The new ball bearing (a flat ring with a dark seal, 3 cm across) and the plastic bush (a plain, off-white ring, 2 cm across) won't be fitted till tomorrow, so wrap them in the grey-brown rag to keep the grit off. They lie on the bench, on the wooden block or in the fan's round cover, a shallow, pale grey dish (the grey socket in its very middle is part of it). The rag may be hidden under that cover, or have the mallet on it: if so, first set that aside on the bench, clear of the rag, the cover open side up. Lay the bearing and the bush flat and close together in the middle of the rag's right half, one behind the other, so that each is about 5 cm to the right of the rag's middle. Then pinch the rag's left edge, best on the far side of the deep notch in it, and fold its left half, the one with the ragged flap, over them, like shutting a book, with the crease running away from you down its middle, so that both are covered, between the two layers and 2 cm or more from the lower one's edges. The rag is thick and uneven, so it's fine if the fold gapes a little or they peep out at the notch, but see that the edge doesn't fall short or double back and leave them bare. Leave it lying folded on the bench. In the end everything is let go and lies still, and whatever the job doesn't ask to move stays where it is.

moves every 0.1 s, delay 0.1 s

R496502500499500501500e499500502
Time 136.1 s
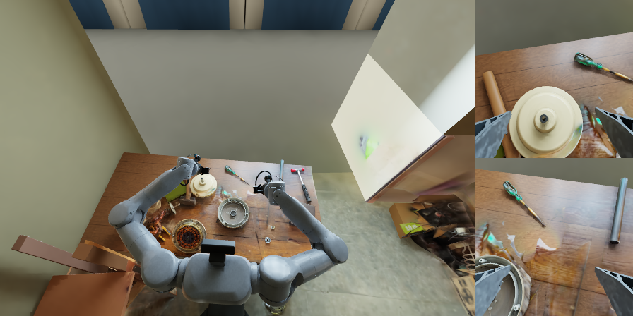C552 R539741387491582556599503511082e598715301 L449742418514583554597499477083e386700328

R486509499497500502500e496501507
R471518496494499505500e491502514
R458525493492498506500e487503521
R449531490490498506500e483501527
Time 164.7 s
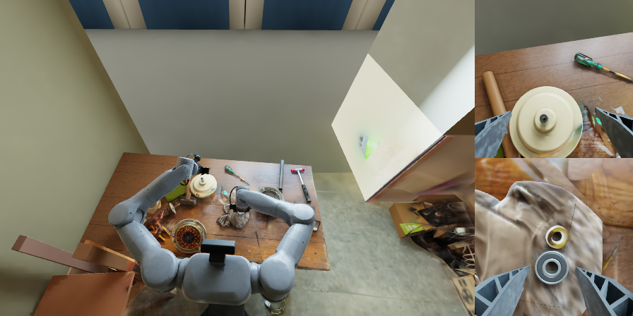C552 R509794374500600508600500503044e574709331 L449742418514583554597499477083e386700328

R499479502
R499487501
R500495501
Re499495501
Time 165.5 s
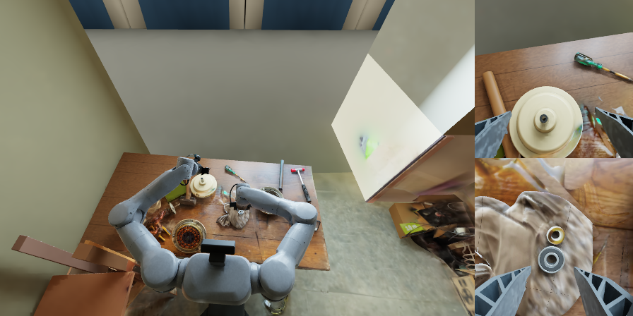C552 R509788375500600509600500502041e575705331 L449742418514583554597499477083e386700328

hold
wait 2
R498501501500500499500e496499503
R492503504501500496500e486499508
R485505509503501493500e472498515
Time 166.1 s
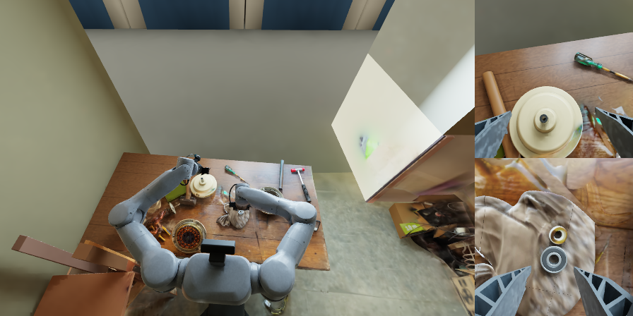C552 R509789375501600509600499502041e573705332 L449742418514583554597499477083e386700328

R476505511505502491500e459496520
R471504512506502488500e448494521
R467502511508502486500e440493519
R464498511511502486500e435491515
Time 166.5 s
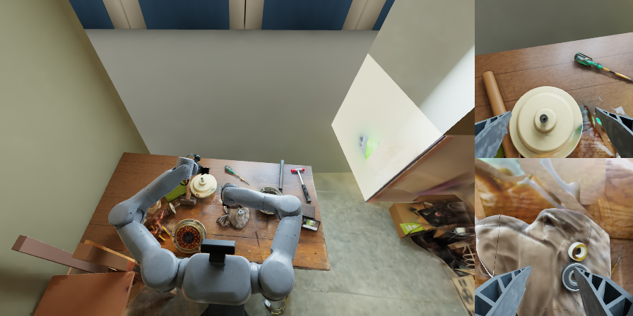C552 R500791380517597515599484497041e558703339 L449742418514583554597499477083e386700328

R463494509512502487500e436491509
R466490507512502488500e439491503
R469489504512502490500e447492499
R475490502510501493500e459494496
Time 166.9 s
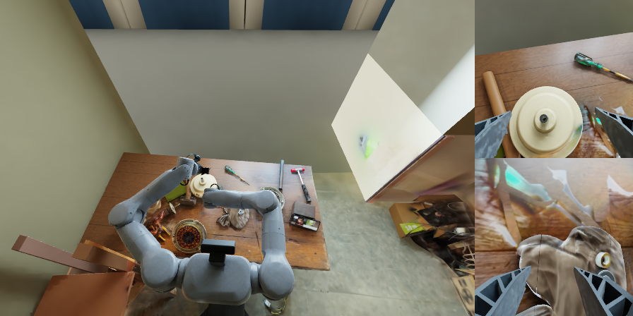C552 R488788384535589529594467488041e535700344 L449742418514583554597499477083e386700328

R484494501506500496500e475497497
R494497501502500498500e489499498
hold
hold
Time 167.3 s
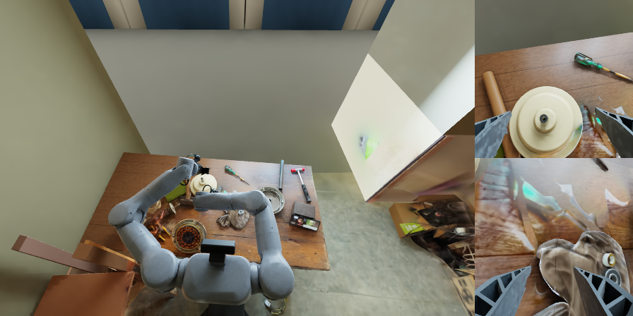C552 R482786384540585534592463485041e525699343 L449742418514583554597499477083e386700328

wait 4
R500510500
R500521500
R501525498500499500500
R502522497
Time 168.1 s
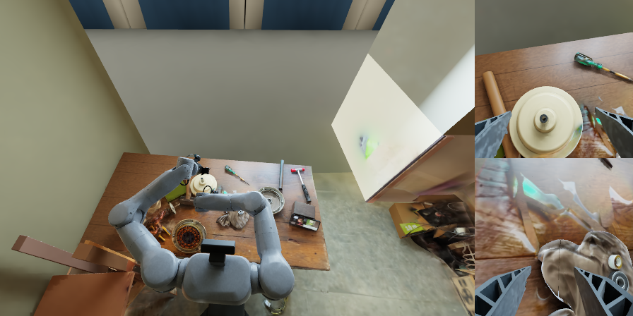C552 R483791385540585535591463485041e524701343 L449742418514583554597499477083e386700328

R503517498
R503514499
R502508499500500500460e497499500
R501504499500500500460e497497500
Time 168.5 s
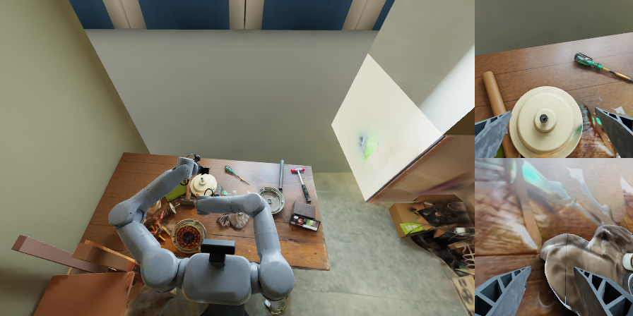C552 R484797384540585535592463485033e524704343 L449742418514583554597499477083e386700328

R499499501501499500475
R499500500500500500492
R499500500500500500492
R500500500500500500492
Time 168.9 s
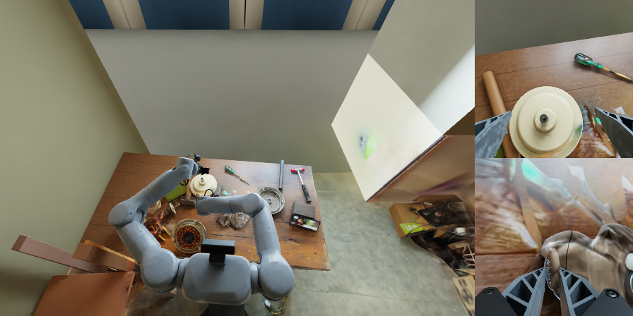C552 R484797384540584535591462485009e524703343 L449742418514583554597499477083e386700328

R500496500501500508492
R501492500502500515492
R505488502502500517492
R506488502502500517492
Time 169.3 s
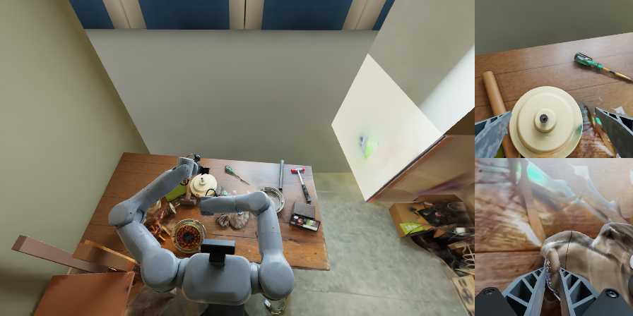C552 R483796384528589537596476485009e532701343 L449742418514583554597499477083e386700328

R508487502502501518492
R509486501502501518492
R511487501502501517492
R511488501502501517492
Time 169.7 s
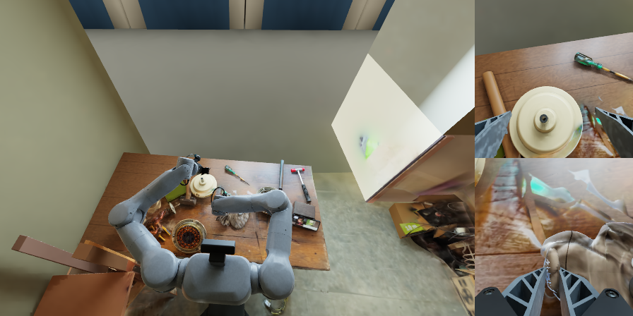C552 R484791383504591541599502486009e550697342 L449742418514583554597499477083e386700328

R512489501502502518492
R513489501502502518492
R514491500501501517492
R515492500501501517492
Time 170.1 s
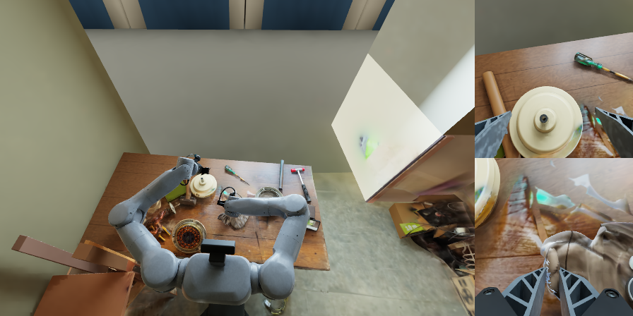C552 R487787383481587545595528486009e568698335 L449742418514583554597499477083e386700328

R515494500502502517492
R516495499502502517492
R516497498501501517492
R517498498501501517492
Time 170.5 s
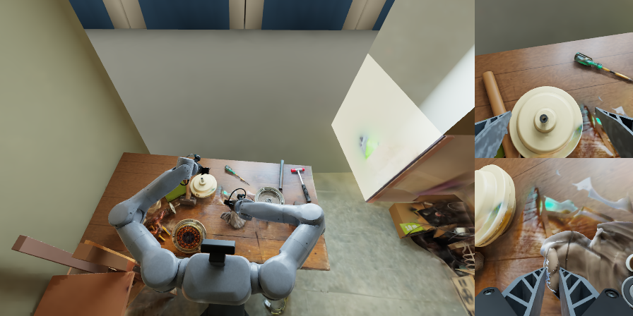C552 R491783383459577548585552488009e583701325 L449742418514583554597499477083e386700328

R518500499501502517492
R518501498501502517492
R519503498501501517492
R519504499500501515492
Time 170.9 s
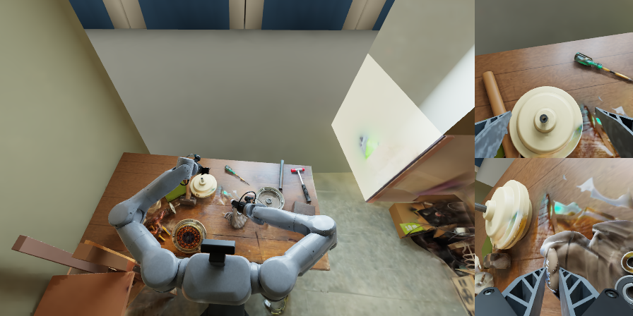C552 R495781382440562551568573491009e592704314 L449742418514583554597499477083e386700328

R516505500500502509492
R512504500501502509492
R509503500501501511492
R511506499500501510492
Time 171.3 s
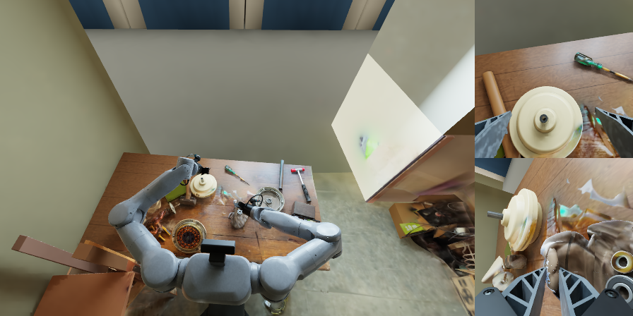C552 R499781381431549553554584493009e596707308 L449742418514583554597499477083e386700328

R509505499500500508492
R508504499500500506492
R507503500500501506492
R507503500500501506492
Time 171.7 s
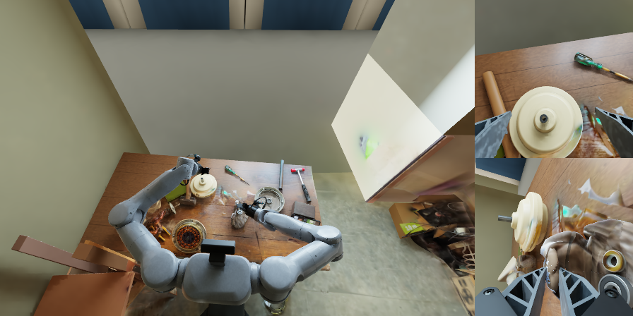C552 R502782381425540553543590494009e597710306 L449742418514583554597499477083e386700328

R507504500500501506492
R505503500500500504492
R503503500
R501501500
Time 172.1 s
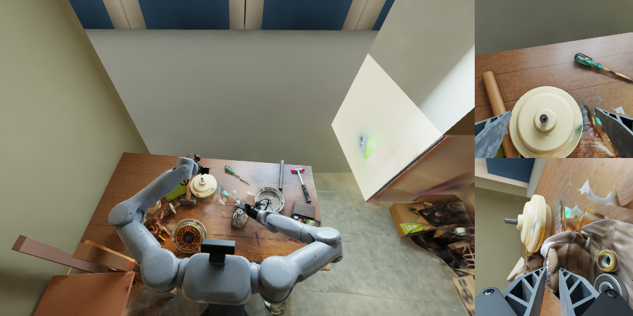C552 R504783381423534554537593494009e597711305 L449742418514583554597499477083e386700328

hold
hold
L512505498501507499493
L524510496502515498493
L528515493501518497488
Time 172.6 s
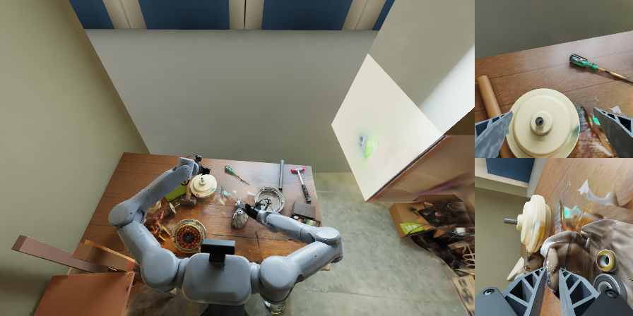C552 R504783381423534554537593494009e597711305 L453743418519582555595499470078e386701328

L527515492501518497492e499499499
L525515491501517498489e498494499
L521514491502517499492
L522515488501517498488
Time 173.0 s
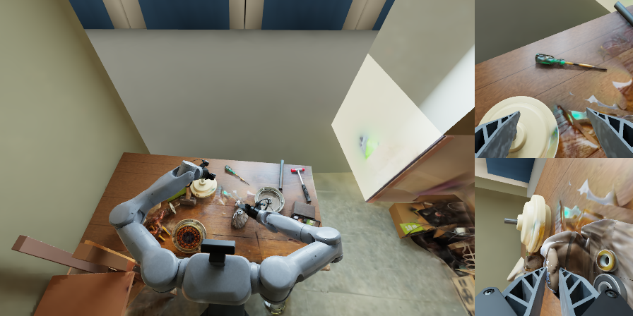C552 R504783381423534554537593494009e597711305 L464749414536579549583496445064e386701328

L522518485501517497492
L520519483501517497489e498494499
L517520481501517498492e498491499
L513518480502518499489
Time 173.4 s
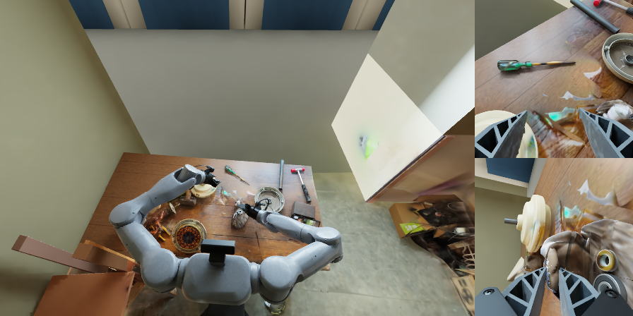C552 R504783381423534554537593494009e597711305 L474755407552576539566494425049e386702327

L513518477501518498492
L510519476501517498489
L508521475501517498492
L505523472501517498489
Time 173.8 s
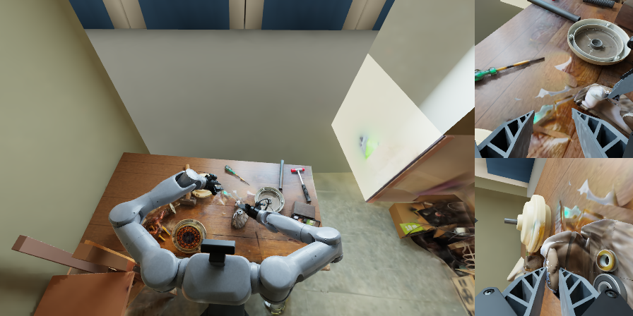C552 R504783381423534554537593494009e597711305 L479762398563573526543495410035e385701326

L503523470501517498492
L501523469501517498488
L500523469501516498492
L498516480500510499500
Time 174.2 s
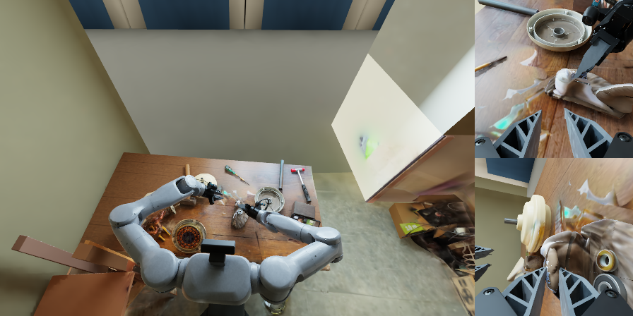C552 R504783381423534554537593494009e597711305 L481770385571570510518496402021e384703325

L496516480500509499492
L495518475501513498492
L494518477500510499500
L494518478501511499495
